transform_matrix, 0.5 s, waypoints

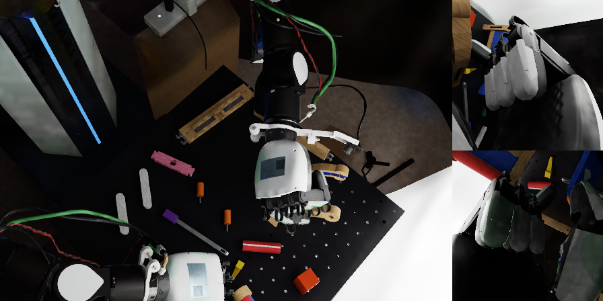R 521 -146 87, -31 41 -86, -78 -62 -1, 18, tips 39 93 68, 39 50 73, 24 75 5, 40 72 -8, 55 70 -20. L 586 63 133, 39 -7 -92, 42 -87 24, 15, tips 19 -92 79, 18 -50 80, 14 -73 18, 31 -73 7, 48 -74 -3. Camera 647 -201 913, -28 30 -91, 73 68 0
right matrix: 0.539 -0.782 -0.312 0.521 -0.667 -0.623 0.409 -0.146 -0.514 -0.013 -0.858 0.087; gripper: 0.018; thumb: 0.039 0.093 0.068; index: 0.039 0.050 0.073; middle: 0.024 0.075 0.005; ring: 0.040 0.072 -0.008; little: 0.055 0.070 -0.020
left matrix: 0.819 0.423 0.387 0.586 0.483 -0.873 -0.068 0.063 0.309 0.243 -0.920 0.133; gripper: 0.015; thumb: 0.019 -0.092 0.079; index: 0.018 -0.050 0.080; middle: 0.014 -0.073 0.018; ring: 0.031 -0.073 0.007; little: 0.048 -0.074 -0.003

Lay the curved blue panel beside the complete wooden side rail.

right matrix: 0.539 -0.784 -0.308 0.514 -0.673 -0.621 0.402 -0.138 -0.506 -0.009 -0.863 0.046; gripper: 0.025
left matrix: 0.819 0.424 0.387 0.586 0.483 -0.873 -0.068 0.063 0.309 0.243 -0.920 0.133; gripper: 0.000
